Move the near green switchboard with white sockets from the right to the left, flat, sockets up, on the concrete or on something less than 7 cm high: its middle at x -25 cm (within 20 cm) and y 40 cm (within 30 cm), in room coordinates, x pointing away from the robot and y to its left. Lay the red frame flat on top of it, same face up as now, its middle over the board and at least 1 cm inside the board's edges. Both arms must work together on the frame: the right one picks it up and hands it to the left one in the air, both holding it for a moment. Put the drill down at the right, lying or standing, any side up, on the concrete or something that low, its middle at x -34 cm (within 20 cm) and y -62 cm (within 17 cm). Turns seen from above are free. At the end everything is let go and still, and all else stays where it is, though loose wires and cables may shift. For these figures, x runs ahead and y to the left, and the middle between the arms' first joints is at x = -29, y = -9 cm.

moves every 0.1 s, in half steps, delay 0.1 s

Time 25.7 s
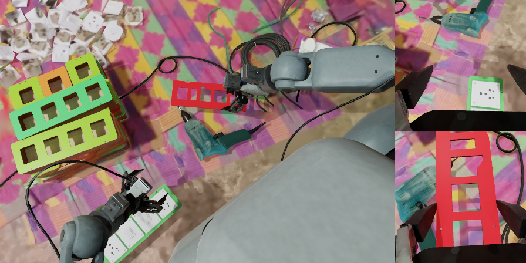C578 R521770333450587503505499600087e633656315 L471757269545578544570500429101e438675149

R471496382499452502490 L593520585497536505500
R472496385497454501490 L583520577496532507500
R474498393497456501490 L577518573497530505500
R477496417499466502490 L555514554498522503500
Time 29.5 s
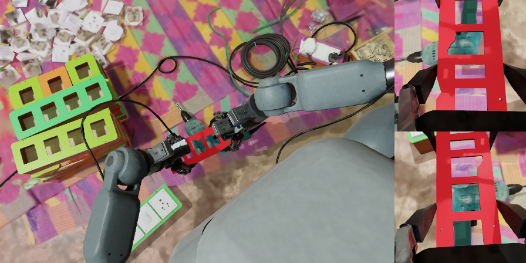C578 R513769299455586479458500591096e628661317 L495771291552582525542500409087e440698185

R503502507502500501505
R511486512503508499500
R522472521502518497500 L497500501
R519472522503528492500 L485500483499498502490
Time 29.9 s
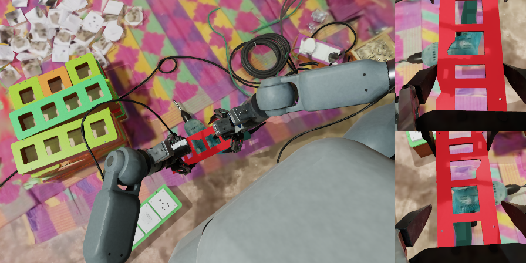C578 R514767300453586481462500592101e629660317 L495771291552582525542500409087e440697184

R511482524506536487500 L471502464499496502490
R504492519505542484500 L448506436499492502490
R498496518504546483500 L436506418500490500490
R498500518502546482500 L424506404500488500490
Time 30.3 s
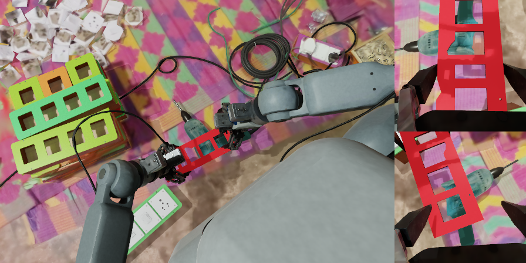C578 R515764305458590495490501599101e630659317 L488771282551582526545500411087e438693175

R507504526504544479500 L420506399499488502490
R503508525501544479500 L418508395499488502490
R495510518499544480500e448538521 L419508396499488502490
R489518521497544482500 L418512395497488501490
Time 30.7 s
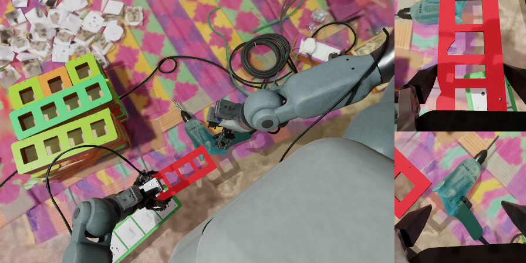C578 R516764308471596506525501597101e618660327 L472772262549582531553501415087e434678156

R485524519496544483500 L418516395497488501490
R481534519495546485500 L414526393496486502490
R479544515494546484500e431544511 L418532391496486502490
R475558510493548486500e421542511 L423538398497488501490
